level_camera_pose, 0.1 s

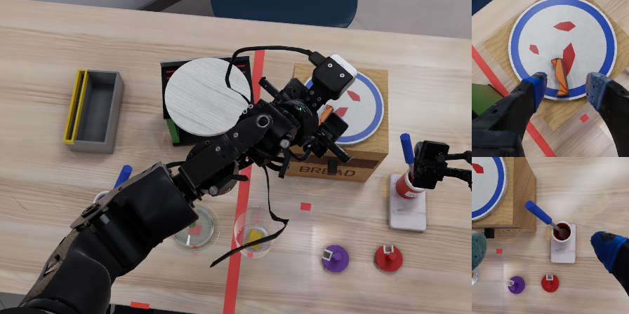R 302 656 245, -8 77 64, 99 16 -7, 93. L 135 690 325, 51 71 48, 69 0 -73, 36. Camera 899, 0 94 34, 100 0 0
R576664311492577564599516493093 L534673331551571548569500427036

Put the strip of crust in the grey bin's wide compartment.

L534674332551571548569500427035
